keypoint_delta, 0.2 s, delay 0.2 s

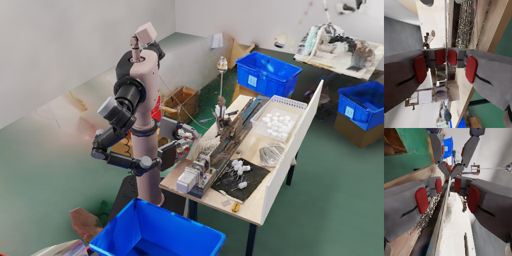R -15 1263 1658, 65 15 75, 12 -99 9, 39. L 40 1268 1735, 92 15 -36, -13 99 7, 7. Camera 1346, 0 56 83, 100 0 0

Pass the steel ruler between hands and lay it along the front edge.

R510499500500495501499504500 L500500500500495499499504500
